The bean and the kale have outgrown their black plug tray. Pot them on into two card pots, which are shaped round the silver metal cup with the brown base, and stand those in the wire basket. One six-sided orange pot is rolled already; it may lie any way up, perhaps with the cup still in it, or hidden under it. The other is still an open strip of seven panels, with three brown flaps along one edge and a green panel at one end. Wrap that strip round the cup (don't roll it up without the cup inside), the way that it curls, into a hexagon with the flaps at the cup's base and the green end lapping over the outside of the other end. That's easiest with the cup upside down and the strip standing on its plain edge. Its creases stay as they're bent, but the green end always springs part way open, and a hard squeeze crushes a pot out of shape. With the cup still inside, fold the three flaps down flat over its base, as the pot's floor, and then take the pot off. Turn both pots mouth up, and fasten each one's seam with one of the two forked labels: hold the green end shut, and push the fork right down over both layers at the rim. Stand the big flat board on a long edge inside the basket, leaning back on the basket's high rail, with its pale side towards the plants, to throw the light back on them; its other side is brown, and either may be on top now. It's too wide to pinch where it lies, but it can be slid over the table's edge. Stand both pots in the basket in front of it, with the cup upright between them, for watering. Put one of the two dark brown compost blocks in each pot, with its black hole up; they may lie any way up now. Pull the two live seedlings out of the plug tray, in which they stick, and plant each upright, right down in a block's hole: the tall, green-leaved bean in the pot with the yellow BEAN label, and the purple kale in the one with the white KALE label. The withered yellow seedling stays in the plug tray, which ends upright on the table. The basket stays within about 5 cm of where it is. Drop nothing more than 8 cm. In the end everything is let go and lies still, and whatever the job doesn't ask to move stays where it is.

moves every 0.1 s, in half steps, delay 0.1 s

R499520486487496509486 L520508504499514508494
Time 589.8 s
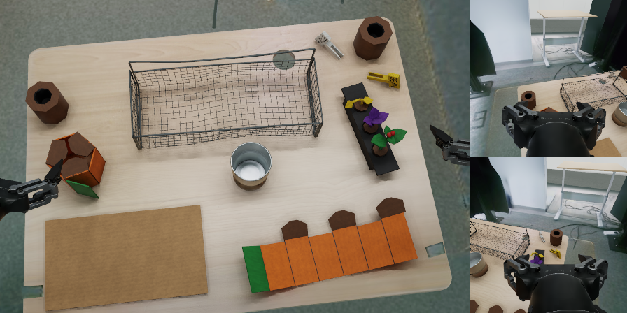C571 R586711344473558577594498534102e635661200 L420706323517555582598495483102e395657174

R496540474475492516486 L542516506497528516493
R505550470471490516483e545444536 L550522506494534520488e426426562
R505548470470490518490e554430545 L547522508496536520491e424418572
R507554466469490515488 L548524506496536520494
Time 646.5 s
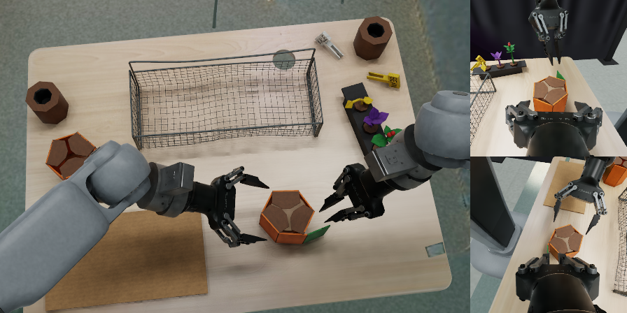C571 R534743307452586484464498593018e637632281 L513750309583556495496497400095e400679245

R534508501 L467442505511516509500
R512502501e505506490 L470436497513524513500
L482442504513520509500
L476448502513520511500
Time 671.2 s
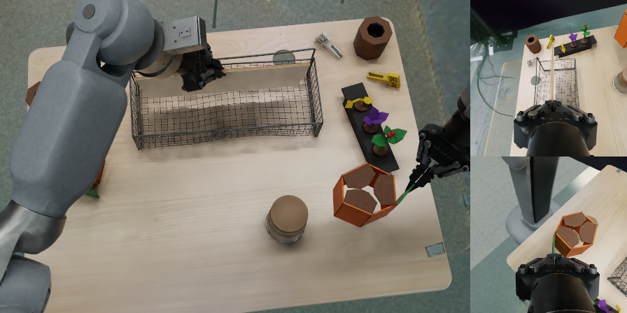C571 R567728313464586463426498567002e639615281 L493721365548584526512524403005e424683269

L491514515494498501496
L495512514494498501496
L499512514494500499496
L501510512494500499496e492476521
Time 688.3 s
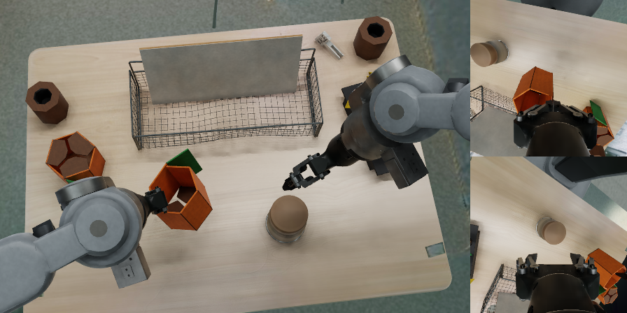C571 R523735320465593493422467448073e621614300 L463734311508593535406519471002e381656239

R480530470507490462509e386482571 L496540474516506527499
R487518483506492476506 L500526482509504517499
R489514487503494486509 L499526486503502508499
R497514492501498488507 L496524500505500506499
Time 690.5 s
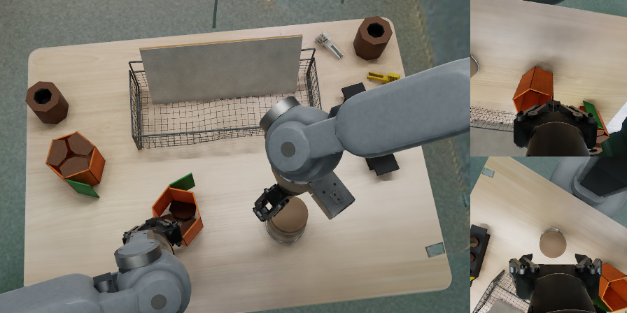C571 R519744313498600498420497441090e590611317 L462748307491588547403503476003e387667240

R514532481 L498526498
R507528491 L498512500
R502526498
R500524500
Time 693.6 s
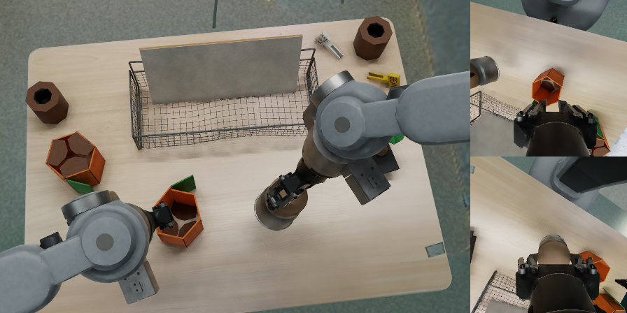C571 R517736312477597490420475446067e609611309 L465735305511595529409521465026e380656239

R492470527485512535490 L502474520480484472500
R492470527485512535490 L500474524480484472500
R492472527487514533490e535504471 L498474524480484474500
R492472527485512533490e526502478 L504472526480484474500
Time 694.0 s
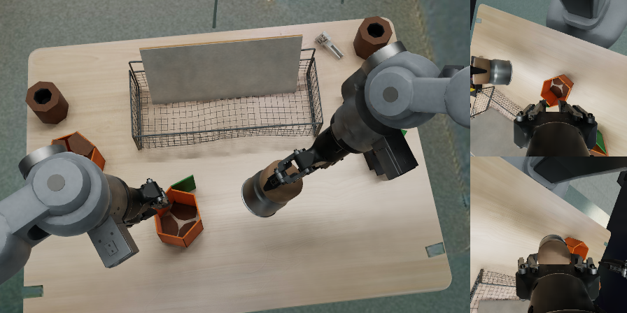C571 R513728318449584483427447457067e622615300 L467728308531594515420534451026e378650237

R494472528487510533490 L506470529480484474500
R495472532487512535490 L507470533480484472500
R494472528485512535490 L507470535480484472500
R493474530485512535490e504514496 L509472535480484472500
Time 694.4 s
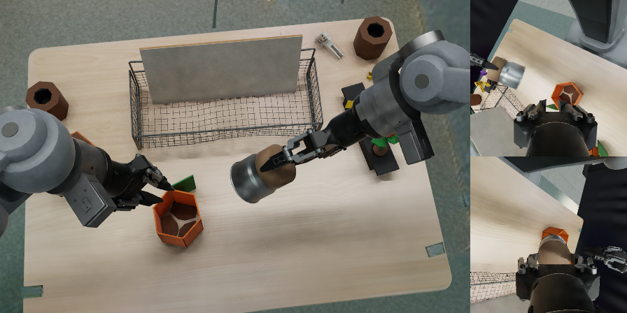C571 R510721322428566479441426468067e627618296 L470722312548587505433541438026e377649239

R491474529485512535490e498512502 L509472533480484474500
R496478528485512533490 L509472533478484474500
R494476528485512533490 L511472533478484472500
R492474527487512533490 L509474535478484472500
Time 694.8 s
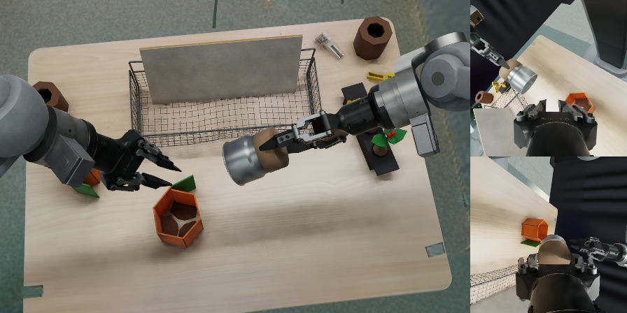C571 R508715327413546479458412479067e627621295 L473716316563578499447542427026e379651241

R489472529487512535490 L509474531478484472500
R488474525485510535490e479530516 L511472533478484472500
R490476527485510535490e472532520 L511474531478486474500
R490478525485510533490 L511478531478486474500e510508519
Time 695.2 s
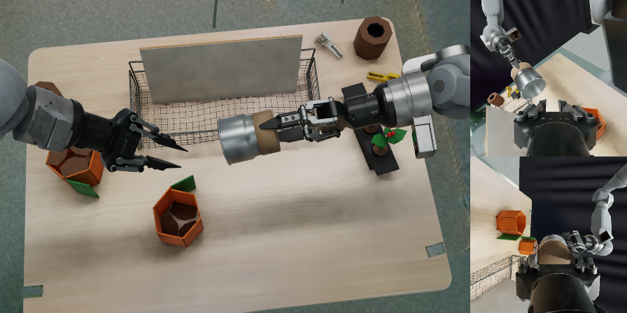C571 R505706332403516484485401493067e625629296 L477709323580560495465538414026e381654244

R492478525485510533490 L511480533478484472500e509506517
R495488516492506519490 L506494525478484472500
R497500508497504506490 L505502516478484472500
R498498504 L503508512476484474500
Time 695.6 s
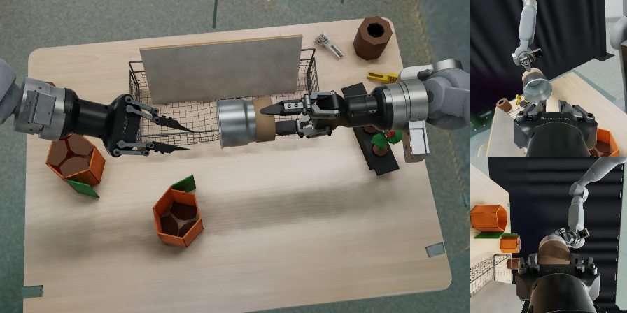C571 R504702336401498488502400500067e621635298 L480704327591541496482531407026e383657247

Re489486513 L503506514478486474500
Re487482515 L503506514478486472500
L503506514476486472500
L503508512476486472500
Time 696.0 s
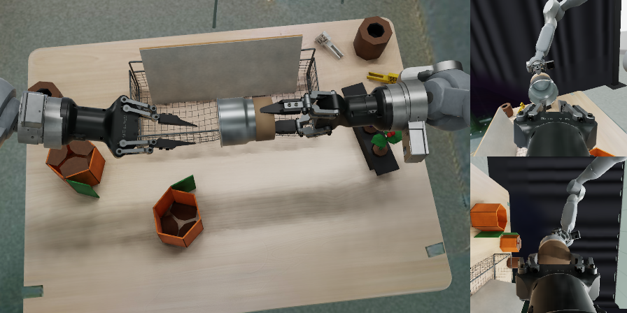C571 R504702336401498489502400500067e620634300 L481704330598521500496518402026e386662246

L503508514478484472500e512520499
L503510512478484474500e512518497
Re489486513 L505512510476486474500
Re489486511 L505510506485492485500
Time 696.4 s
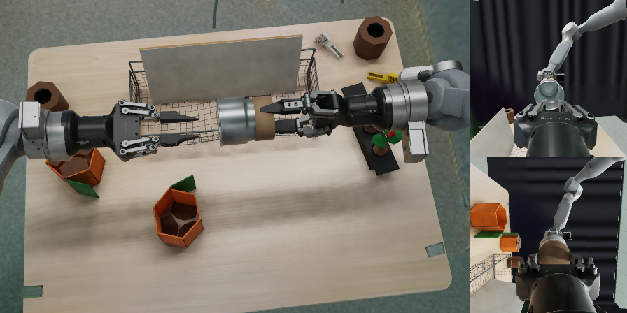C571 R504702336401497489502400501067e620634300 L482703332600501509509502400026e389666245

L500512502494498496500
L496504502
hold
hold
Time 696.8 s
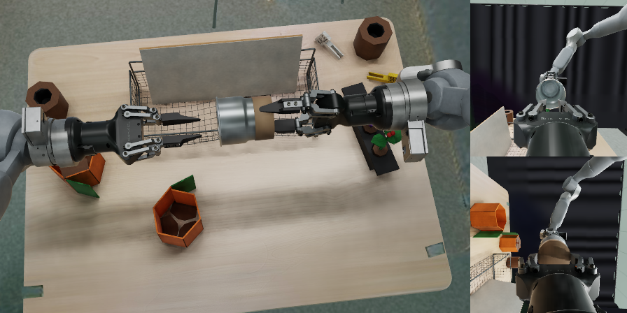C571 R504702336401498489502400500067e619633301 L483705333599497511511497401026e390668245

hold
hold
hold
hold
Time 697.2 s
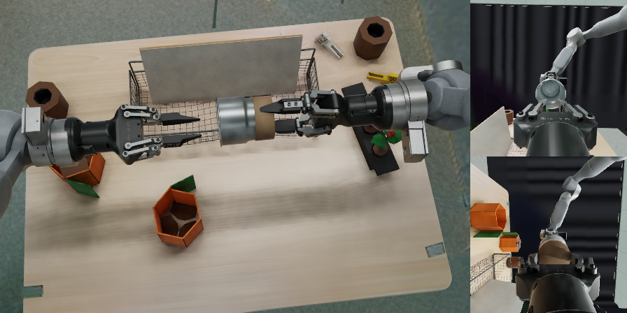C571 R504702336401498489502400501067e619632301 L483705333599497511511497401026e390669245

hold
L530496507
L555492511
L554490505
L544494502
L538500503
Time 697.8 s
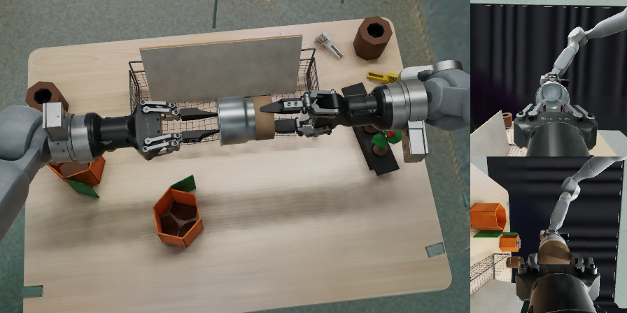C571 R504702336401498489502400501067e619632301 L490704334599496511511497401026e392670247

L540498499
L532498499
L526498500
L518498500
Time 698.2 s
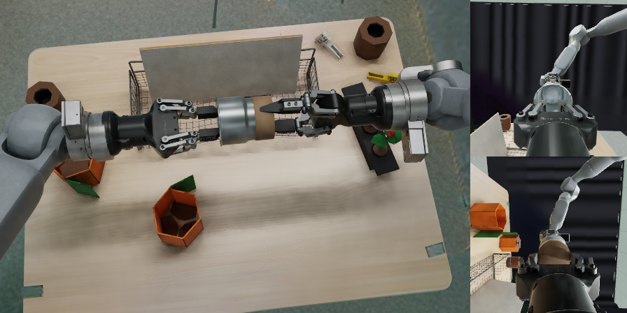C571 R504702336401498489502400501067e619632301 L497704335599497511511497401026e394672248

L514500499
L514500499
L518500500
L518500500
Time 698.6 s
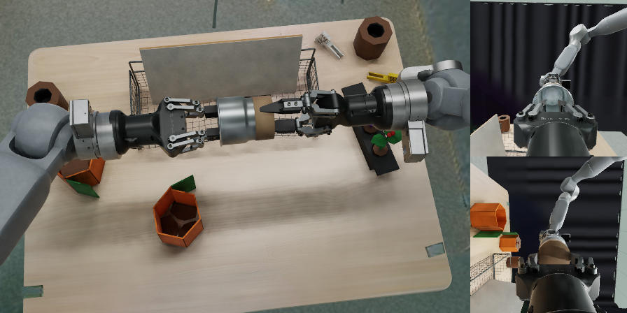C571 R504702336401498489502400501067e619632301 L500704336599497511511497401026e395672249

L516500499
L510500499500502500531
L504500498500502500531
L502500500500500502522
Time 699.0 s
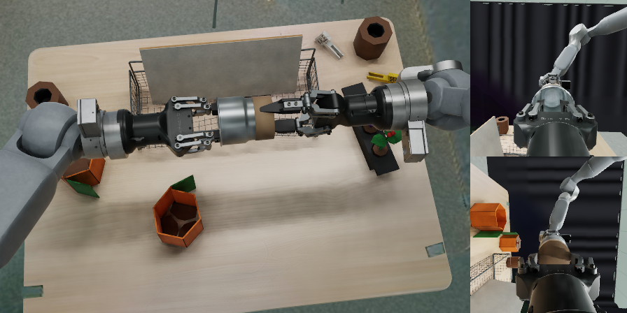C571 R504702336401498489502400501067e619632301 L502703336599496511510497401036e396673250

L500502500500500502518
L500502500500500500518
L500502500500500500518
L500502500500500500518
L500500500500500500518
L500500500500500500518
L500500500500500500518
R500500500500498500520 L500500500500500500518
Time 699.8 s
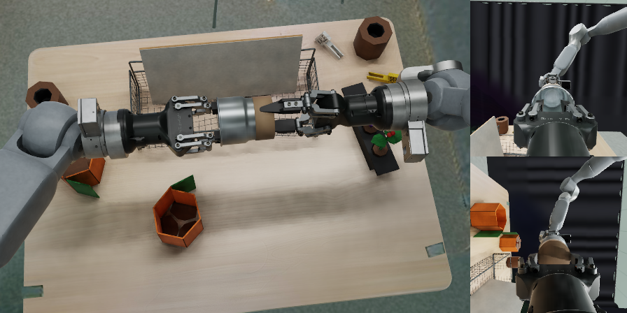C571 R504702336401498489502400500067e619632301 L502704336599497510510497401038e396673250

R500500500500498500520 L500500500500500500518
R500500500500500500517 L500500500500500500518
R502502502500500498505 L500498500500500500518
L500498500500500500518
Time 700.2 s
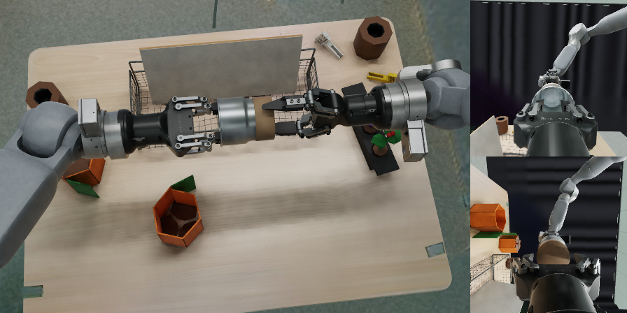C571 R503702336401497488503400501086e618632301 L502704335599497510510497401038e396673250

L500498500500500500518
L500500500500500500518
L500500500500500500518
L500500500500500500518
L500500500500500500518
L500500500500500500518
R530502503 L490500499500500500518
R560502505 L480500498500500500518
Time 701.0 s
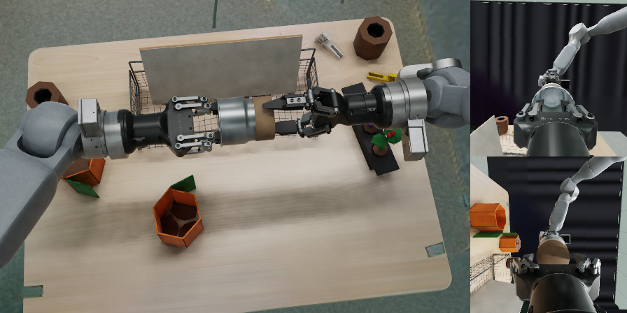C571 R503702336401498488502400501086e618632301 L502704335599497510510497401038e396673250

R579502513 L474498498500500500518
R551500510 L482500500500500500518
R549496510502502500493 L484502501500500500518
R559490509500500500493 L482502502500500500518
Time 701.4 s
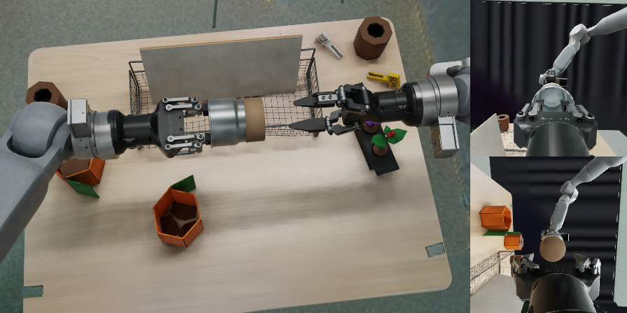C571 R516702337401498488502400500086e623631298 L499704335599497510510497401038e395672249

R573492516500502498495 L478502504502500502518
R562508523513496489500 L483510511507506515518
R552524530524492480500 L489516517510512527518
R545530542528490476493 L494514524511514533518
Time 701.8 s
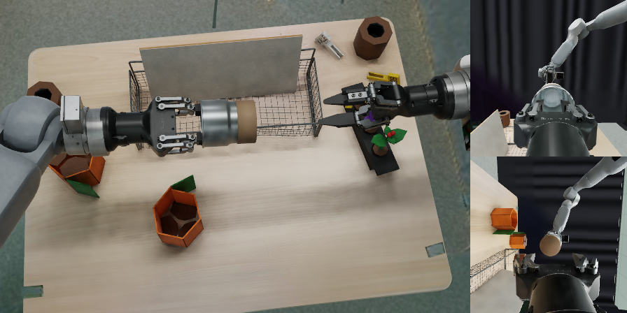C571 R528703340401504485497400496080e625629297 L495706336600504507507500400038e394670251

R543534542528490474493 L498518524511514533518
R543538542528488474487 L500520522511516533518
R543538542526488474491 L500520522511516533518
R542538544526488474494 L500520524513514533518
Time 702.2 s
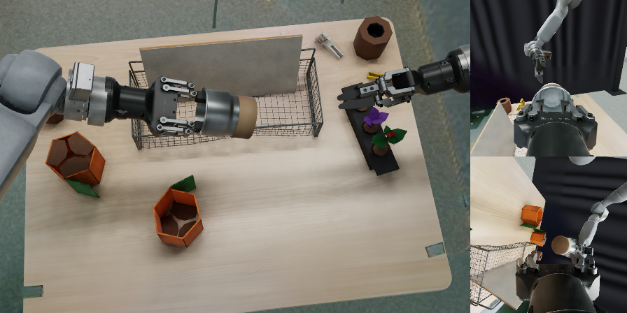C571 R537711347405525480481405476070e622625299 L494710340596528497495509401038e395665260

R543538542528490474500 L500520524513514531518
R543538542528490474493 L500520522511516531518
R543536540526488474493 L500520522511516533518
R543536542528488474487 L500520524511514533518
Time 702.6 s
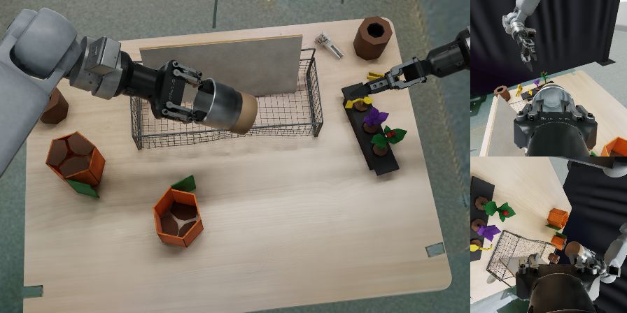C571 R545719353412543479468415459065e620623302 L494714345587548492483514402038e397660269

R543536542528488476491 L500520522511514533518e520458552
R543536540526488476494 L498522522511516533518e522454552
R541538540526488474500 L498520524511516535518
R541536540526488474492e498492502 L498522522511514533518
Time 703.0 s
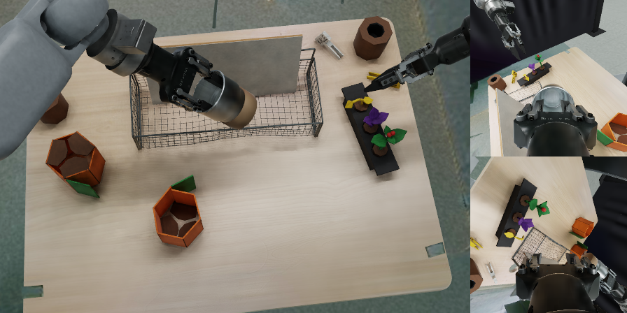C571 R555728362425564483457434438052e617621304 L494718350570571488467517407038e402652280

R539536537526488476493e500494500 L498520522511514533518
R537532539528488478488 L496522522511516533518e536458547
R541536536526488476491 L500520524511516533518e542454550
R537534535526488476494 L494522526511514535518
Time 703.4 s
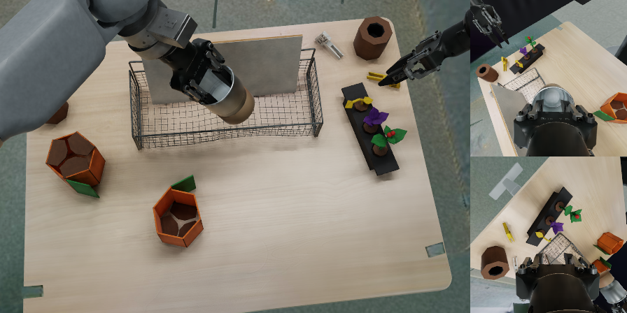C571 R565737371440579491453456424042e616619305 L494722355550586488454515413038e410645289

R537536535526488476500 L494524524511514535518
R537536533526486476493 L496522522511516533518
R537538533524486474493 L498520522511516533518e557460539
R534534529522488476494 L496520522509512531518e555456537
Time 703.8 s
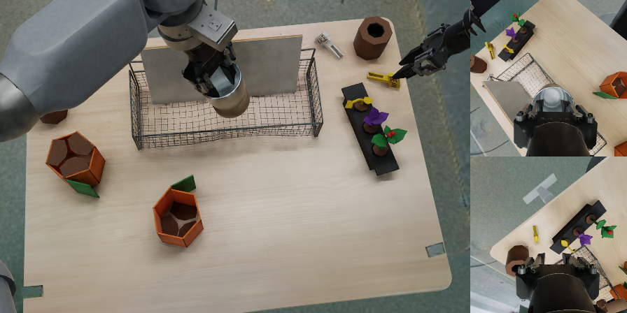C571 R574745379456590503454481413035e615617305 L493726359526596492441509420038e419639297

R526528524520490482500 L494516522510510529518
R521524518515492485500 L491516517508508523518
R509514509509494493500 L495520510505506514518
R496506500 L496524506501504508518e523488510
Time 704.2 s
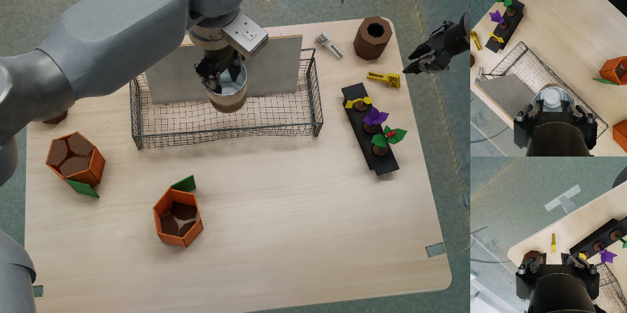C571 R580750384467594513458498409031e614617306 L493730363509600497434503425038e429633302

R496502496 L496522504501502506518e519486508
R498502496 L494516505501502506518
R498502496 L497514506502500504518
L497516506502500504518
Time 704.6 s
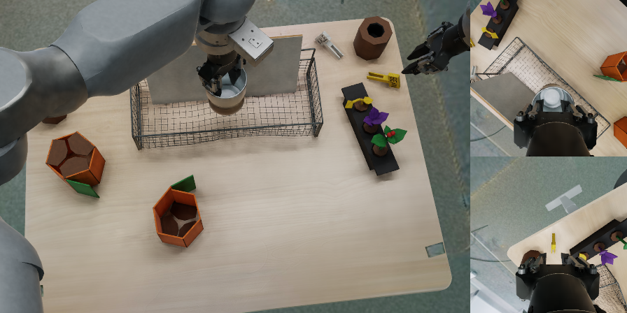C571 R580751384467594513459499409031e614617306 L493733364505600497433501426038e432632303

L498518502502502504518
L498516502502502504518
L498510502500500502518e510492505
L498504502500500500518e508490505
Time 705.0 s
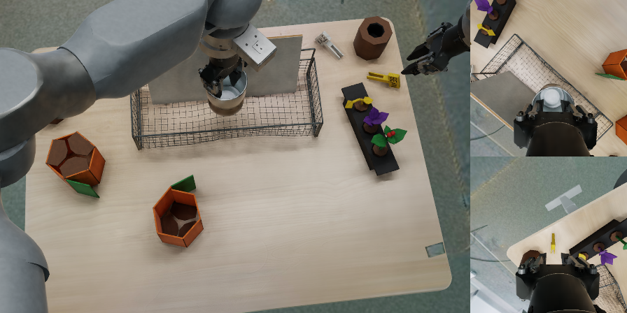C571 R580751384467594513459499409031e614617306 L493736364503600498432500426038e434633304

L496500504500500502518
L500500502500500500518
L500500500500500500518
L500500498500500500518
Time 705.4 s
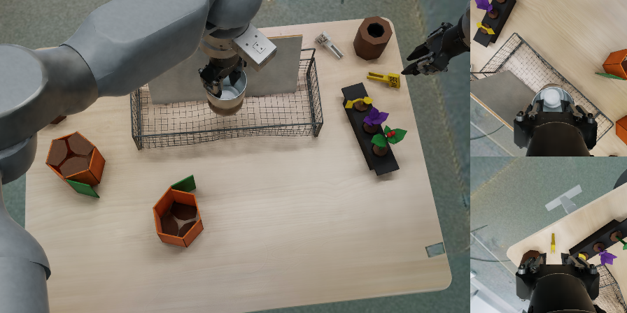C571 R580751384467594513459499409031e614617306 L493737364502600498433500426038e435632304

L500500498500500500518
L500500500500500500518
L500500500500500500518
L500500500500500500518
L500524500500500500518
L502550500502500498518
L500568498502500500518
L498564498500500502518
L500540500500500500518
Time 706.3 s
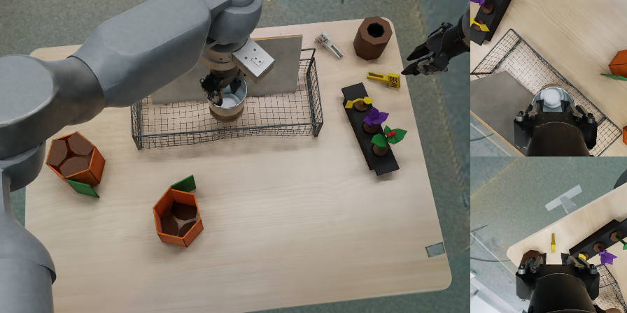C571 R580751384467594513459499409031e614617306 L493746364503600499433501426038e436636304

L496532502500500500518
L496532504500500500518
L498534502500500500518
L500528500500500500518
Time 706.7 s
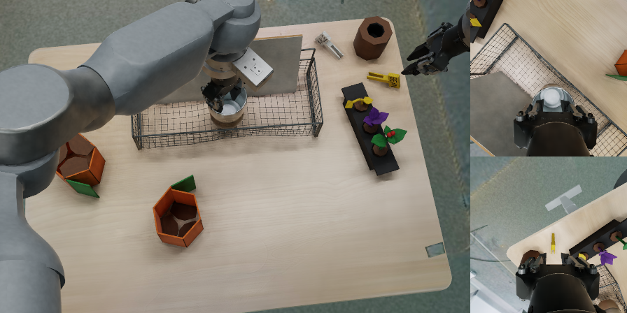C571 R580751384467594513459499409031e614617306 L493752364503600499433501426038e438640303

L498520502500500502518
L498516502500500502518
L500516502500500500518e503520494
L498518502500500500518e501522492
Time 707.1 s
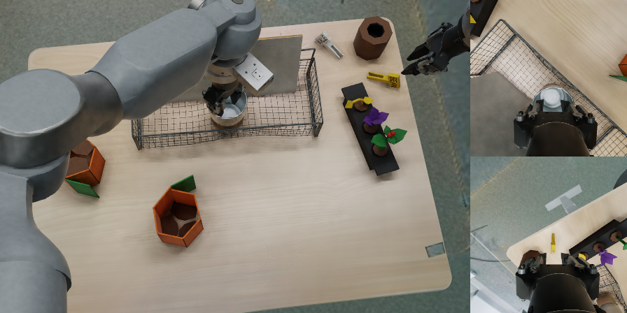C571 R580751384467594513459499409031e614617306 L493757364503600499433501426038e441643303

L502518498500500500518
L500512500500500500518
L502504500500500500518
L500502502500500500518
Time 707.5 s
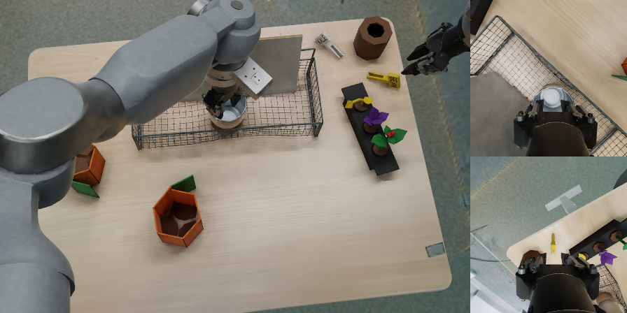C571 R580751384467594513459499409031e614617306 L493759364503600499433501426038e441646302

L500500502500500500518
L500500500500500500518
L502500500500500500518
L502500500500500500518
L500500500500500500482
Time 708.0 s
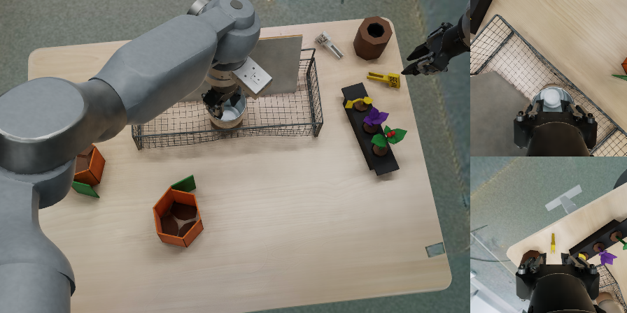C571 R580751384467594513459499409031e614617306 L493760364503600499433501426038e441646302

L500502500500500500482
L500500500500500500485
L498500500500500500495
hold
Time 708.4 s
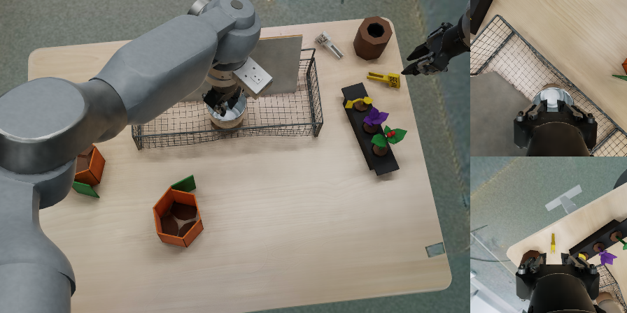C571 R580751384467594513459499409031e614617306 L493760364503600499433501426022e441646302

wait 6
L502470500
R500500502 L502440500
L504424504
L499428492498498496506
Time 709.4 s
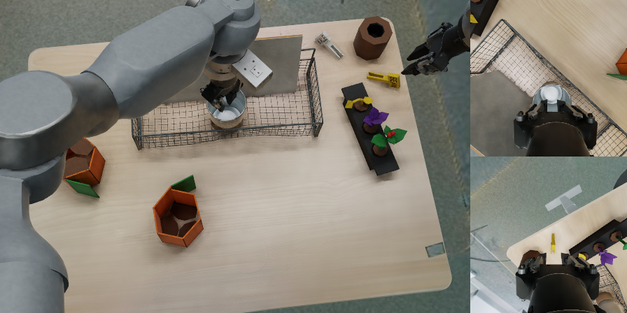C571 R580751384467594513459499409031e614617306 L493752364502600499433501426021e438642303

L494430481497496494506
L493454487498496496505
L487478469493490487500
L473494445486484479500
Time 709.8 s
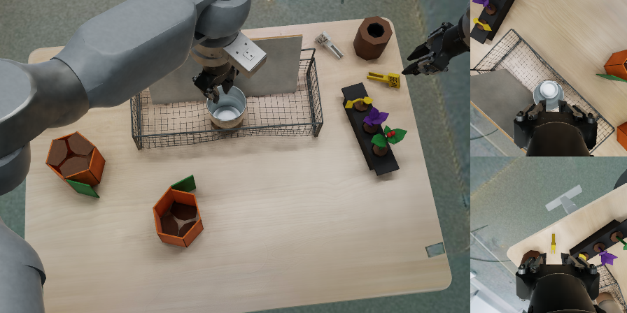C571 R580751384467594513459499409031e614617306 L491741363505600498435502424026e431636302

L453496442486478475500
L463496439486480475500
L484498456491490483500
L481498460491488483507
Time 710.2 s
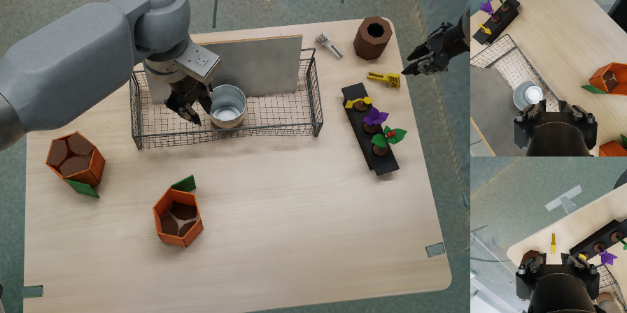C571 R580751384467594513459499409031e614617306 L482740351523597490447504415027e413638293

L476494448488484477507
L469500461489488487505e453498466
L475500460489488485500
L476492450490484477500
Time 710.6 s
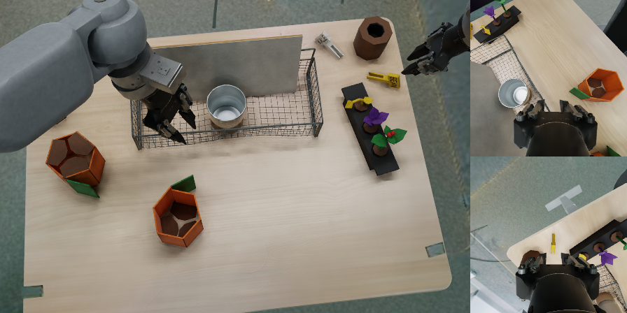C571 R580751384467594513459499409031e614617306 L478740343536592486455503411033e402639285

L465502463491486487500
L479500464491490487500
L489492463492488481500
L467502461491486485500
